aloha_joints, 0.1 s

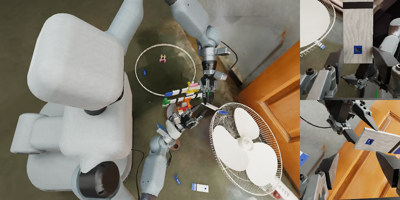R joints 144 -58 125 101 -20 1 61, 420 80 511, 72 49 50, 13 -79 60, 57. L joints -69 -47 135 -95 -116 5 63, 436 91 552, -5 -91 -40, -78 -22 59, 41. Camera 159 -190 1290, 1 38 -93, 100 -3 0
[-1.212, -0.813, 2.355, -1.654, -2.030, 0.087, 1.106, 0.41, 2.509, -1.006, 2.181, 1.762, -0.341, 0.018, 1.070, 0.57]

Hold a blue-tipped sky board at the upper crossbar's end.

[-1.212, -0.813, 2.355, -1.654, -2.030, 0.087, 1.106, 0.00, 2.525, -1.017, 2.176, 1.699, -0.443, -0.042, 1.118, 0.57]
